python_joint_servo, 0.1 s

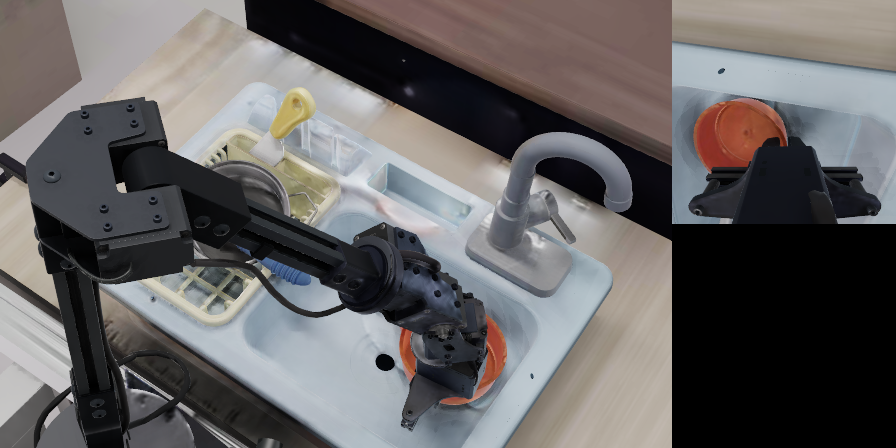R joints -38 3 42 16 37 33, 214 -144 30, 14 2 -99, -98 -11 -14, 7. Camera -161 -312 794, 49 35 -80, 58 -82 0
arm.servo_j([-0.666, 0.061, 0.731, 0.282, 0.643, 0.567])
arm.gripper.move(0.007)

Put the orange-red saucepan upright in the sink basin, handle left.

arm.servo_j([-0.671, 0.063, 0.721, 0.293, 0.646, 0.562])
arm.gripper.move(0.000)
